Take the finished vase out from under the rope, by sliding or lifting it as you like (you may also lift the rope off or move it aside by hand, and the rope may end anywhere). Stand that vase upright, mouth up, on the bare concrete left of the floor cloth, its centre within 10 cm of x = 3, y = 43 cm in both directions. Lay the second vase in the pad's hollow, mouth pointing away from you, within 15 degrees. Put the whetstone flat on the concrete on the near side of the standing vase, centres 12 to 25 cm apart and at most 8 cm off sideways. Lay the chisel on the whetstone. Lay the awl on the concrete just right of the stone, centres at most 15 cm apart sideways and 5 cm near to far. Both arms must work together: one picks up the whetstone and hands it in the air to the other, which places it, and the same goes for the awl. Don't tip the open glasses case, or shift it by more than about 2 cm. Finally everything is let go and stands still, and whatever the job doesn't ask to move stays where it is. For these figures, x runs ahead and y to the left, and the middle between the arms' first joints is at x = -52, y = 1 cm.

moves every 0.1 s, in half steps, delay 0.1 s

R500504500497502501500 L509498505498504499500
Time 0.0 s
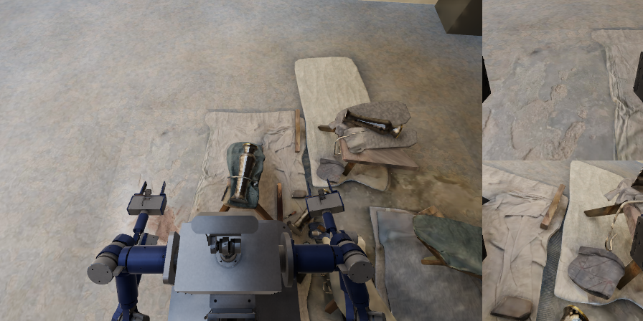C560 R592786381504535593595469508086e602771239 L389785382499535594600502501086e387773239

R503510499494504504500 L515494512497506497500
R503512499492506505500 L518492515495508496500
R503514499492506505500 L519490516495510496500
R503512499493506506500 L521490517497510497500
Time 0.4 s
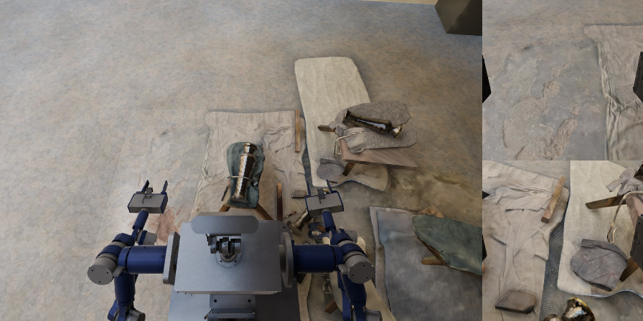C560 R592788381505541591596472507086e598773241 L392785384505538592600499495086e382774243

R503514497492508505500e466514510 L521490517496508499500
R503510499493506506500e469512509 L514492514496506499500
R503510499493506506500 L514490514497508497500e455500534
R503514499492506505500 L519490516495508496500e448498540
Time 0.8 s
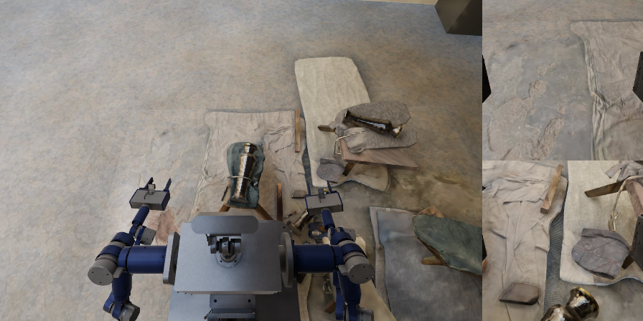C560 R593790381508546589597476503086e593775244 L397783387512541590599496489086e374775251

R503514499492506505500 L521490519496510499500
R503512497492506505500 L519490518497510497500
R503512497492506505500 L519490516495508496500
R503514499492508505500e467512519 L521488517495510496500
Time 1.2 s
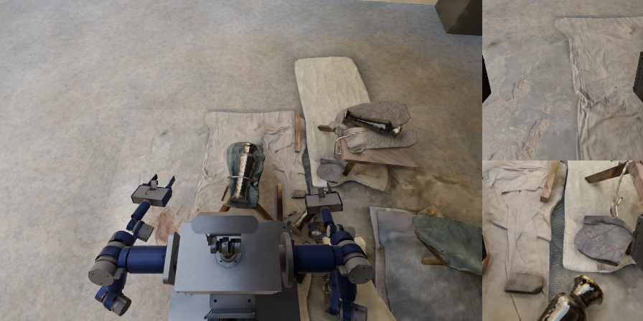C560 R593793381510551585598479501086e589778247 L402782390519545587598492483086e366775259

R502510501494506504500e470508512 L512490513499506497500
R500508500496504505500 L512492513498506499500
R503512499493504506500 L519492516495508496500
R503514497492506505500 L521490519495508496500
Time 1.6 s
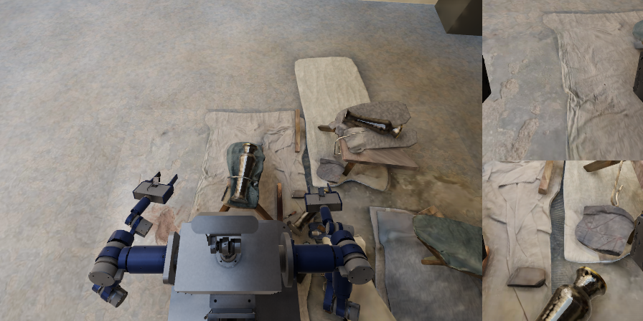C560 R594794381512556582598482497086e584780251 L406781393526547584597488477086e360774267

R503514499492508505500e470510523 L521488519497510497500
R503514499491508507500e469510524 L519488518497510497500e461482545
R501512498492506505500 L519488518495508496500e463482546
R501510498494504504500 L512490513499506497500
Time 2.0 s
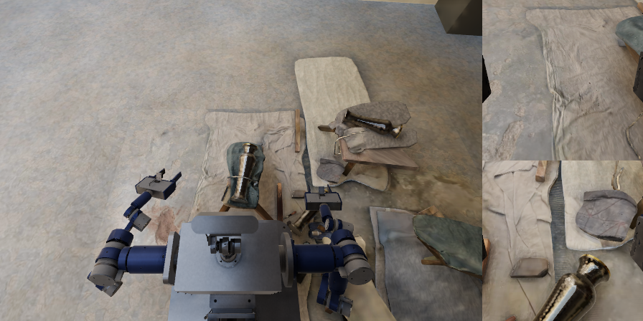C560 R595797380514561578599486493086e580782256 L411779396533550580594483471087e354772276

R501510498494504504500 L512490513499506497500
R503512499493506506500 L518490515497508497500
R503512499492506505500 L521488519495510496500
R503512499492506505500 L521488519495508496500
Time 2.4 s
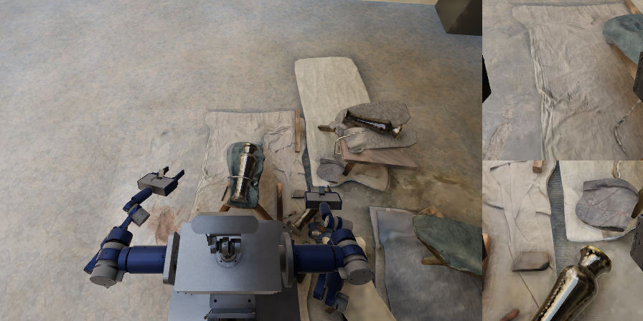C560 R595799380515566574599488490086e577783260 L415778398540551576592479466087e350769284

R500514500492506505500 L521488519497508497500
R501514498492506505500e475504525 L521488519497510497500
R503508499496506505500 L512490513499506497500
R500510500496506505500 L513490511497504497500
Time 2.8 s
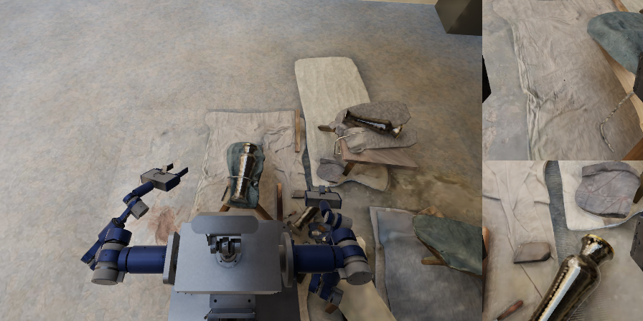C560 R596800380516570570599491486086e574784266 L420777401545552572589476462087e347766292

R501514498492506505500 L518490514495506496500e485480539
R501512498492506505500 L522488515494508498500e485476544
R502512501492506505500 L521488517494508498500
R502514501492506505500 L521488517495508496500
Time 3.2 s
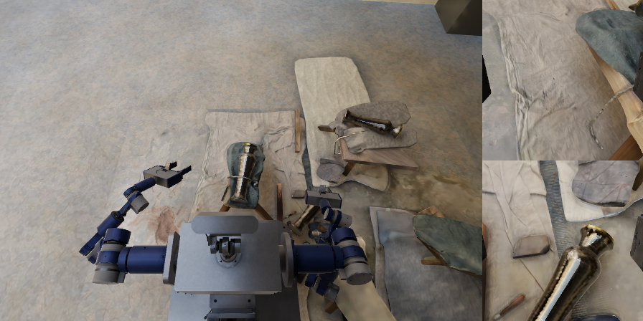C560 R597803380517574565598493482086e571784271 L425776403550555566586471458087e345763299

R503514499492506505500 L522488515495508496500
R501508498494504504500 L513490511
R500508500496504505500 L513490510497502501500
R501512498493506506500 L522492509494504500500
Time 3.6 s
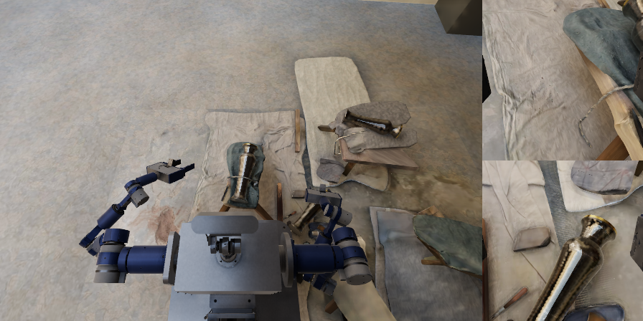C560 R597805380517578561598496479086e570784276 L429776404553558562584469456087e345760306

R501512498492506505500 L525490512492504499500
R500508500495504502500e512502513 L513492510e507492526
R500508500495504502500 L512490507498502499500
R503512499492506505500 L521492508494502500500
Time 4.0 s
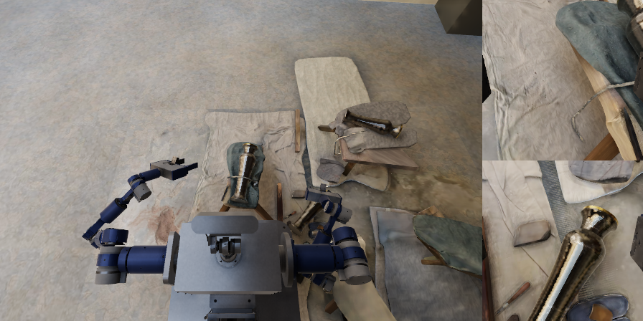C560 R598807379517581556597497475086e570785280 L433776405555561557583466456087e347758313

R501514498491506507500 L526490510491504501500
R501510498494504504500 L518488509
R500508500497504503500 L516490508496502500500
R500512500494506504500 L522494504491500501500
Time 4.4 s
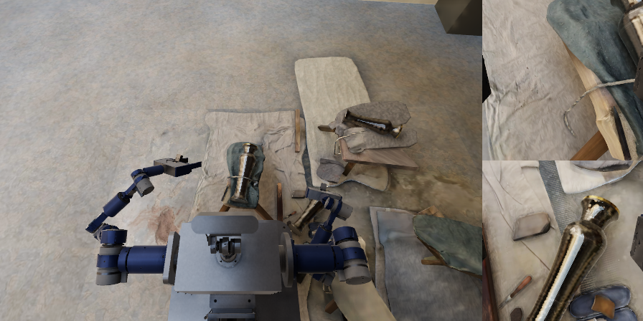C560 R598808379517584551596499471086e570784284 L438775406556565552582464456087e350756320

R501512498492506505500 L526492506491500501500
R501512498492506505500 L526492506493502502500
R501512498492506505500 L525490508493502502500
R503512499492506505500 L526490506490502503500
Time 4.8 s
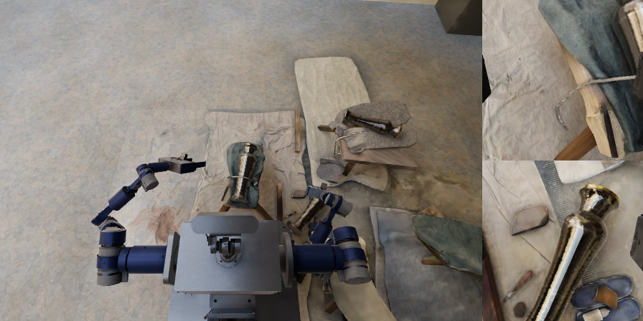C560 R599811379516588545594500467086e569784289 L444775406556569546582462458087e354755327

R500510500494504504500 L521490506493502502500
R500510500494504504500 L521490506493502502500
R501512498493506506500 L526492506491500501500
R501512498492506505500 L528492505491500501500
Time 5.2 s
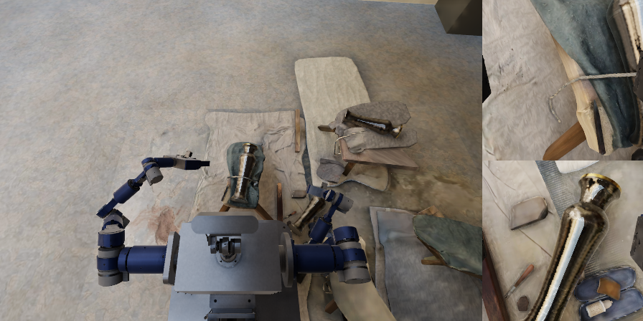C560 R599813379514590540593502463086e569783293 L449774406555573540583460460087e359752334

R503512499492506505500 L526492504490502503500
R503512499492506505500 L528490506491502501500
R503512499492506505500 L528492506491502501500
R500510500494506504500 L522492504493502502500
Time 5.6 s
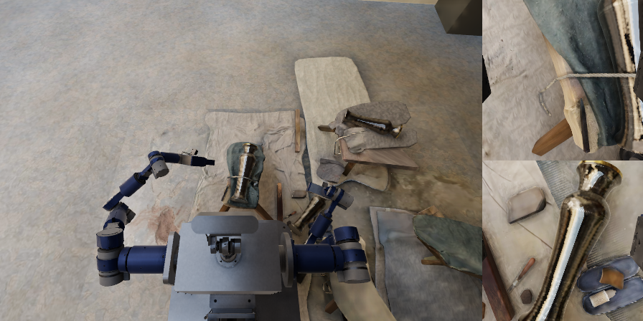C560 R600815378512593534591503459086e569783298 L455774406554577533583459462087e365749340

R501512498494506504500 L522490504493500502500
R501512498492506503500 L526492506491500501500
R501512498492506503500 L528492505491502501500
R501512498493506506500 L528492505491502501500
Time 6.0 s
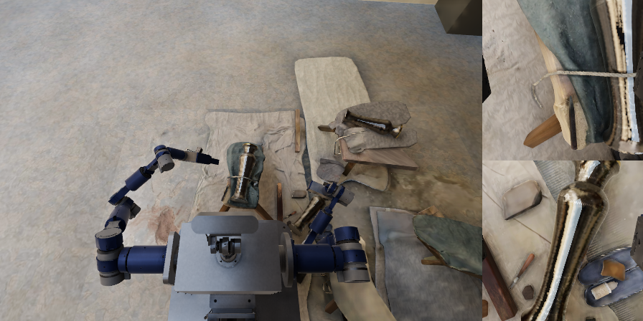C560 R600817378512595528589503454086e569782301 L460774407553581527583457465087e371746346

R503512499492506505500 L528492505491502501500
R502512501492506505500 L528492505491502501500
R500510500494504504500 L524492505493502502500
R501510498494504504500 L524492505493500502500
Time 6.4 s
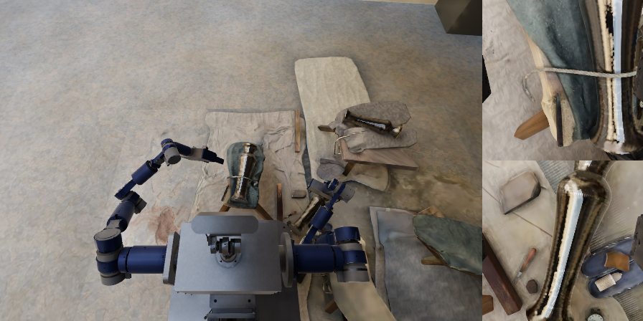C560 R600819378509597523587504451086e569781305 L466774407551583520584456467087e378742350

R503512499492506505500 L526492504491500501500
R503512499492506505500 L528492505489502500500
R501512498492506503500 L528492505489502500500
R501512498492506503500 L529490503491502501500
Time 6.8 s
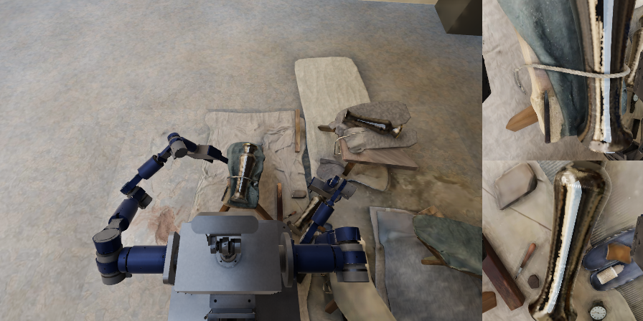C560 R601821378506598517584504446086e570779309 L471774407550586513584455470087e385738354

R501512498493506506500 L526490504493502502500
R503510499494506504500 L522494504493502502500
R503510499492504503500 L522492504493502502500
R501510498492504503500 L520492503494500500500
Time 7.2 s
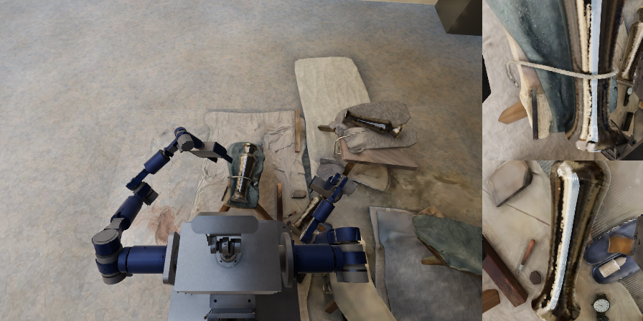C560 R601823377504599511582503443086e571778312 L476773407548587507585455472087e391734356

R501510498494506504500 L518492503494500500500
R501510498494506504500 L516494504
R502510501494504504500 L516492504496500499500
R500508500495502502500 L514494503494502500500
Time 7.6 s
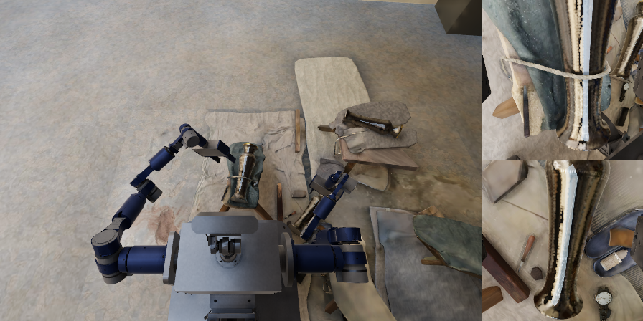C560 R602825377501600507580503440086e572777315 L479773407547588503585455473087e396731358

R501508498495504502500 L514494503
R501508498497504503500 L513494505498500499500
R501506498497502503500 L511494504496500499500
R500506500495502502500 L509492504
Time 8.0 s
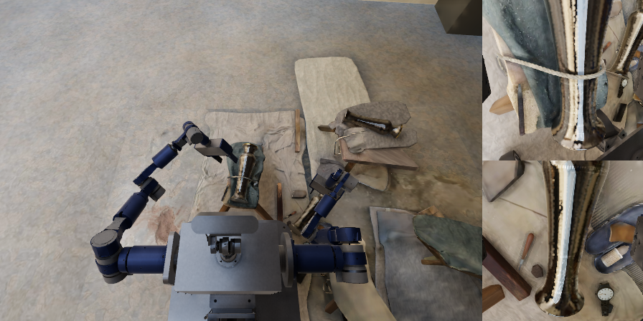C560 R602826377499600504578503438086e572776317 L482773407547588499585455474087e400729358

R500504500 L507494503
R500506500497502501500 L507496503498500499500e520500499
R501510498494504504500 L507494503e526498499
R501510498494506504500 L509494504498500499500
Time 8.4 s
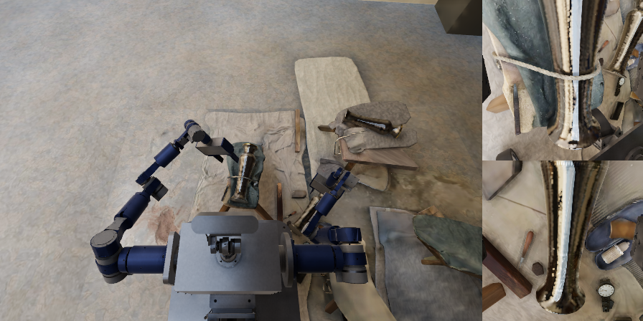C560 R602827377498600501577502436086e573776319 L483772407547588498585454474087e403728358

R501510498494506504500 L509496504496500500500
R501510498494504504500 L509494504
R503510499495504502500 L510492502
R503510499492504503500 L506494502
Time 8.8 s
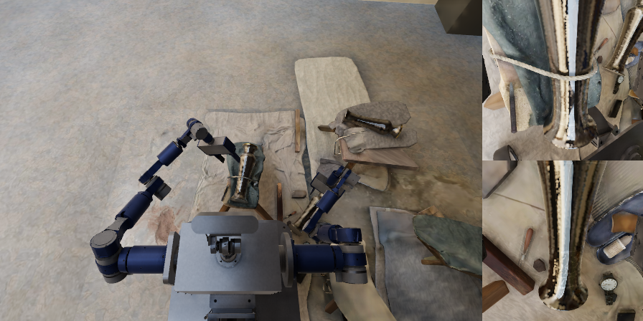C560 R603829377495600497574501433086e574774321 L485773407546589496586455475087e406727359

R501510498492504503500 L503496503
R501506498 L500496504e513502499
L500496504e511502498
L503496503
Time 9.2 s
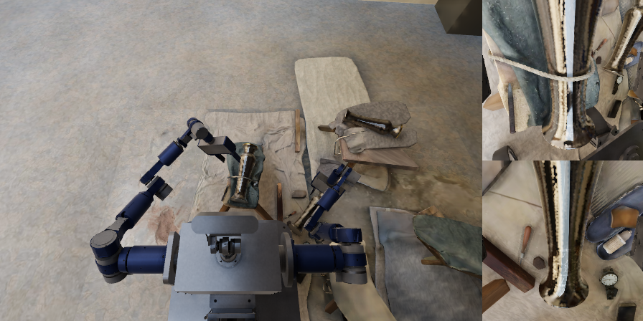C560 R603830377494600494573500432086e575773323 L485772407546589496585454475087e407727358

L501496503
hold
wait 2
R499512497 L506508500
R498524495 L511518498
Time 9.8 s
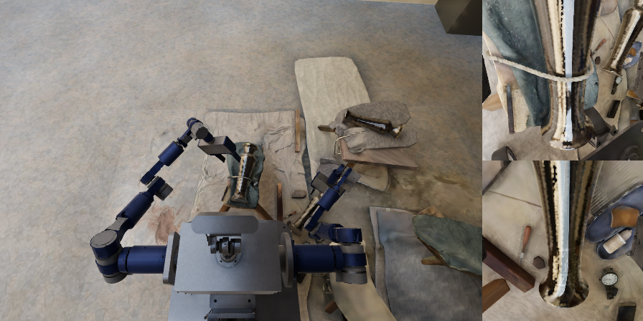C560 R603830377494600494573500432086e575774322 L486772407547588496585454475087e407727358

R498522495 L511518498
R498522493 L511516500
R498526493500502500500 L513518501
R497528492 L513520499
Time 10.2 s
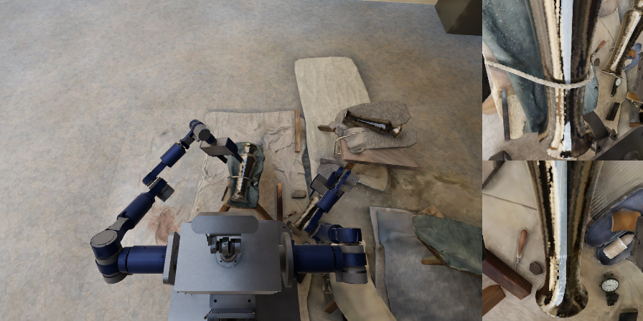C560 R603836375494600494573500431086e575775320 L488776407547588496585454476087e409729357

R498526493 L513522499497500501500
R498526493 L513522499e522510493
R497528492 L513520499e518514492
R498520495 L511516498
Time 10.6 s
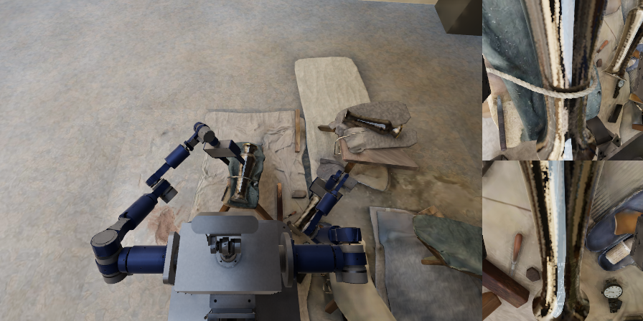C560 R603841374494600494572500431086e574776318 L491781407546589495585454476087e413730357

R498520495 L511516498
R497526497500502500500 L513518499
R498528495 L513522499
R498526495 L513522499
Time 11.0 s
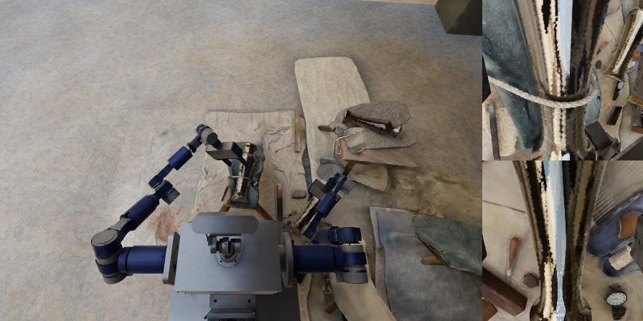C560 R603846373494600493572500431086e573777316 L494785407547588495585454476087e415731356

R498526495 L511522498
R498528495 L511522498
R498524495 L511518500
R497522497 L511518500
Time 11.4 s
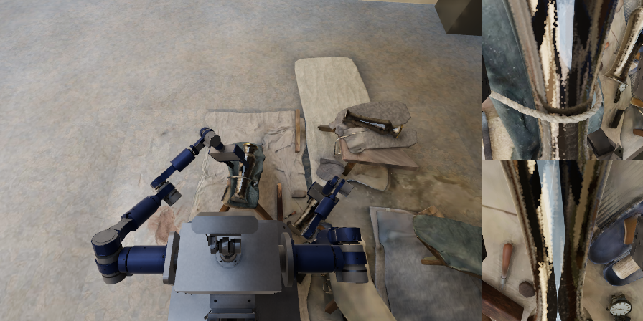C560 R602852372494600493572500431086e573777315 L496789407547588495585454476087e417732355

R497524497 L511518500
R499522497 L509516499
R498520499 L509514499
R498518499 L509514499
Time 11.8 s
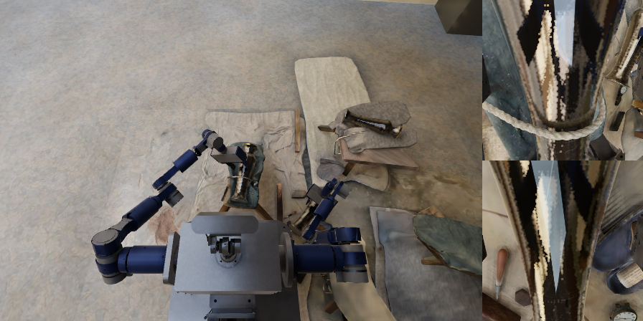C560 R602857372494600493572500430086e573778314 L498793406547588495585454476087e419732354

R499516497 L507512498
R499514497 L507512498e505510493
R498512499 L504510500
R500512500 L507508498
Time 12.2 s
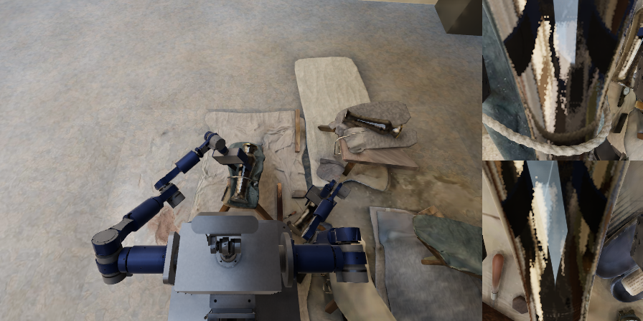C560 R601860371494600493572500430086e573778314 L499796406546589495586454476087e421733353

R500510500 L504508500
R498508499 L504508500
R498508499 L503506499
R501508498 L503504499
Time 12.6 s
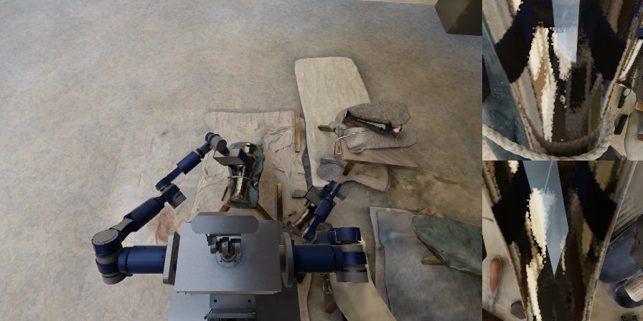C560 R601862371494600493572500430086e573778314 L500798406546589495586454476087e422733353

R501508498 L504506500
R498508499 L504506500
R498508499 L504506500
R500508500 L504506500
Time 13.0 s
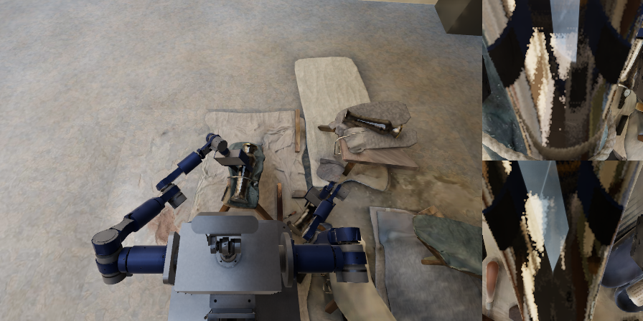C560 R601864371494600493572500430086e573778313 L501799406546589495585454476087e422733353

R500508500 L504506500
R498508499 L503506499
R498508499 L504506500
R500508500 L504506501
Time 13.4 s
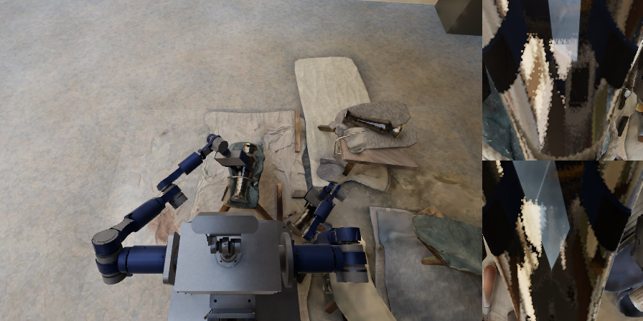C560 R601865371494600493572500430086e574778313 L502800406546589495585454476087e423733353

R500504500
Le496508499
Le494510498
Le494508500
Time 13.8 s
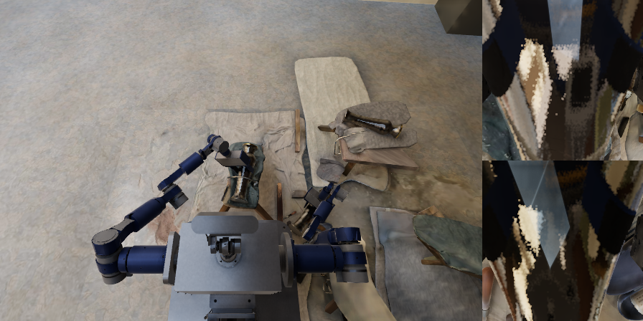C560 R601866371494600493572500430086e574778313 L502801406546589495585454476087e424732352

Le494508500
R500500500500500500460 L500500500500498500460e494510498
R500500500500500500460 L500500500500498500460e494510498
R500500500500500500460 L501502498500500500460
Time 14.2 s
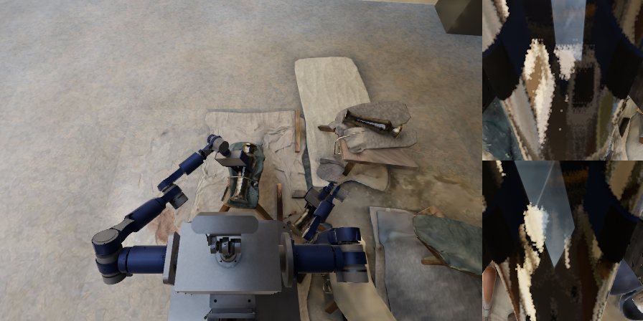C560 R600866371493600494572500430076e574778313 L502801406546589495586454476077e424733352

R500500500500500500460 L500500500500500500460
R500500500500500500460 L500500500500500500460
R500488500 L501490503504500500490
R500478500 L500480504507500498490
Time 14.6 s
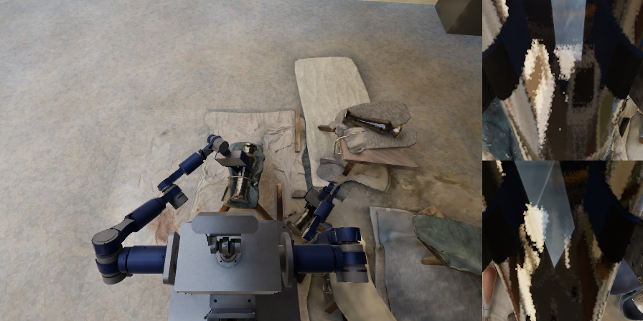C560 R601866370493600493572500430076e573778313 L501801406546589496586455476077e423734352

R498474499 L500480506508500497490
R499472502 L501480509508498497490
R499472502 L502482507509500499490
R499472502 L503482508509500499490
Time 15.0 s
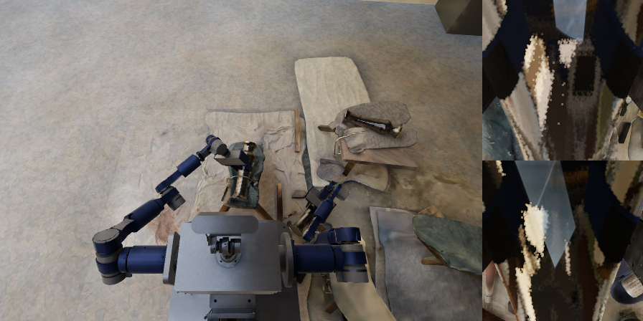C560 R601860370494600493571499430076e573778313 L501797407546589501586455474077e420737352

R500472500 L505480508510500497490
R500478500 L503484508507500498490
R499478504 L503486510508500497490
R498474506501498503490 L502482511510500497490
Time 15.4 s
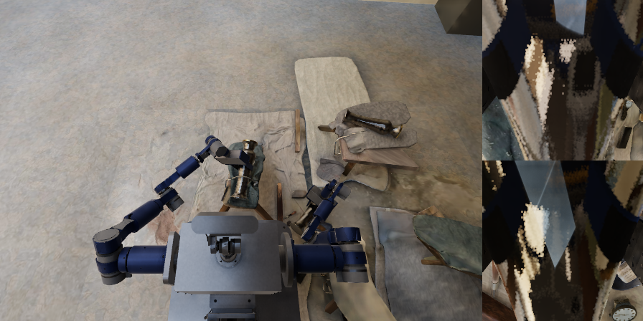C560 R601855370494600493571499430076e572778313 L502793409548587506585456471077e418739352

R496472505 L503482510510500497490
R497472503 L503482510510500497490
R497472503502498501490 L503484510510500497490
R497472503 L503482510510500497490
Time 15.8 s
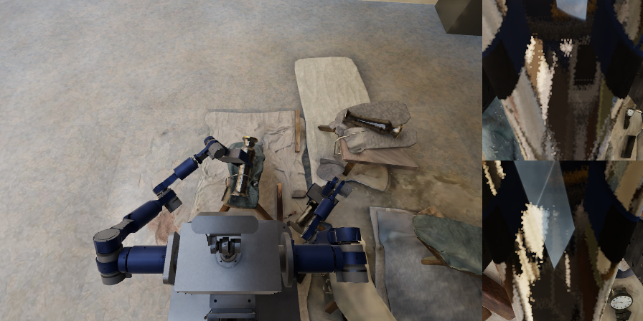C560 R600849370492599493572501431075e572778314 L502790410549586512584457467077e416740351

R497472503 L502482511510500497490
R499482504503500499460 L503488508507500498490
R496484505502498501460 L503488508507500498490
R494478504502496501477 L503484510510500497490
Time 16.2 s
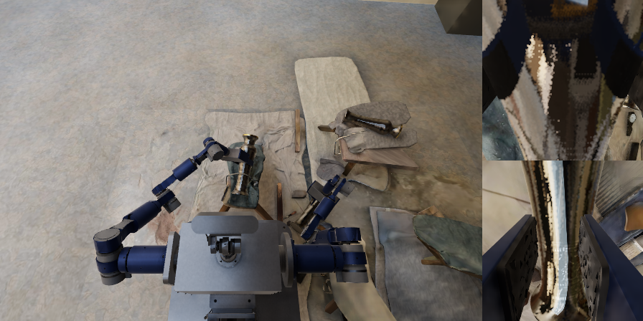C560 R599844371492600495573502431001e572778314 L503787412550585517584458465077e415742351

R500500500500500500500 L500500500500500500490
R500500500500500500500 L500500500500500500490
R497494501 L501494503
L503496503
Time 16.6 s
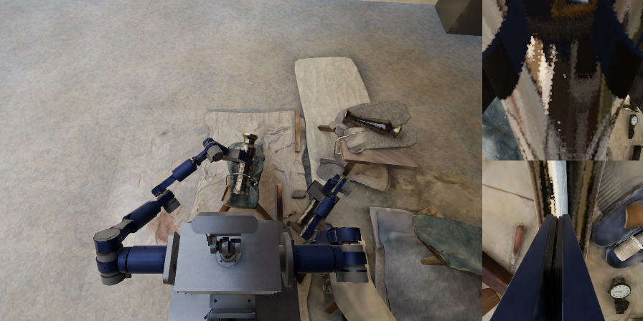C560 R599843372492600495573502432000e572777314 L503787412550584518583458464077e414742351

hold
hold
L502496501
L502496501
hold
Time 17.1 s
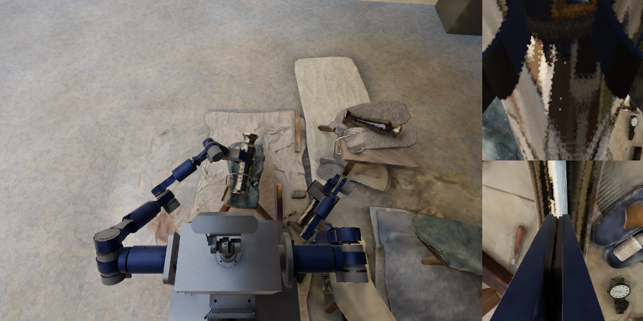C560 R599843372492600495573502432000e572777314 L503787412550584518583458464077e414742351

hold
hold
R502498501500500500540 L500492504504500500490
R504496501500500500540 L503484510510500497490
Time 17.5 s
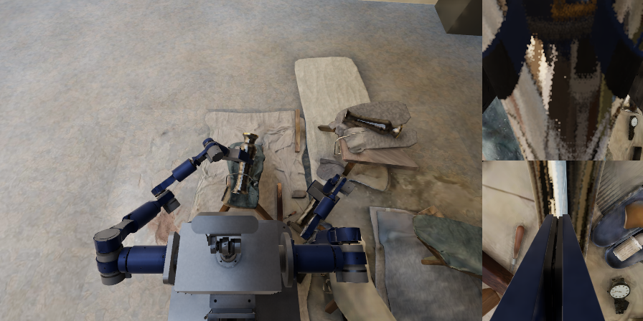C560 R599842372492600495573502432019e572777315 L503786413551584520583459463077e414743351

R507496505500500500540 L503480514514500497490
R507496505498500499540 L501480515516500498490
R507494505498502499532 L503478514516500498490
R507496503500502500512 L503478514514500497490
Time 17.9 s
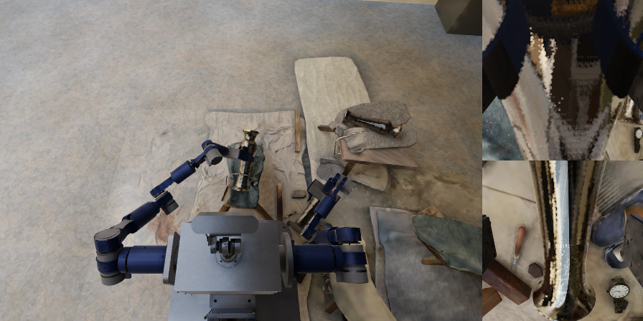C560 R600842373492600495573502432084e572777316 L504781416552580529582461459077e412744350

R507496505 L502478516515500495490
R507494505 L502478516517500496490
R509494505 L502478516519500496490
R509496505 L502478516519498496490e502520488
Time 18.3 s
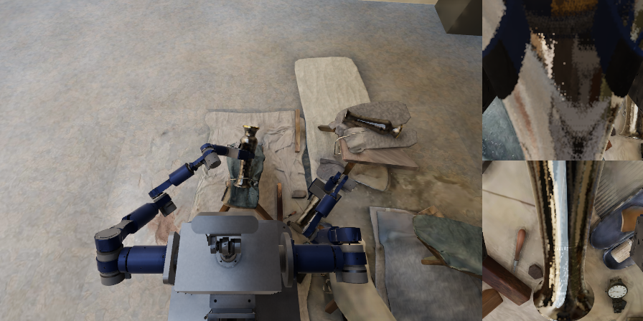C560 R601841374492600495573502432086e574776317 L505776419555574538581464454077e410747349

R506496502 L502484511511498498490e507516488
R506496502498500499500 L504484512511500498490
R509496505 L504480517519500496490
R509494505 L504478519521500495490
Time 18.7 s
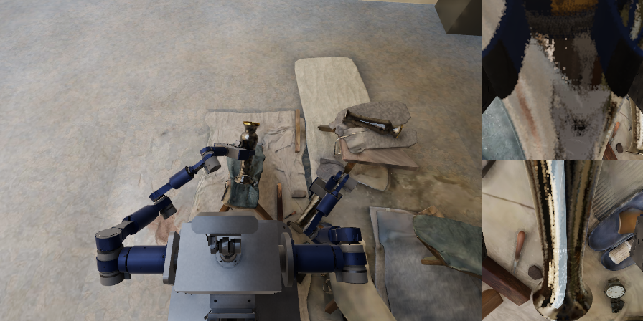C560 R603840375492600494573502432086e575776318 L505772422556568547580468450077e410750347

R507494505 L502482516517500496490
R507496505498502499500 L501484513516500498490e507522483
R507496503 L501486513516500498490e510524480
R506496502 L504488512514500497490
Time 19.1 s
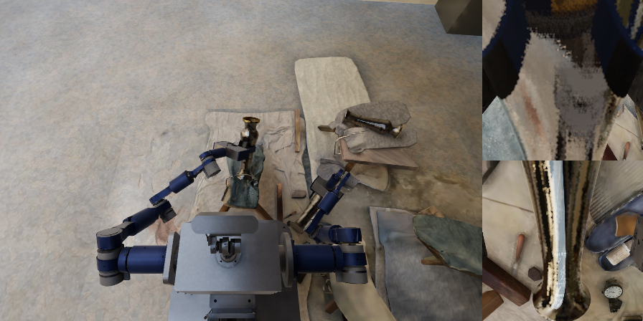C560 R604839376493600493573501431086e576775320 L506769426558560555580472446077e409754344

R505496504 L502488511512500496490
R505496504 L503488510511500498490
R504498501 L502490507511500498490
R504498501 L502490507510500497490e508516486
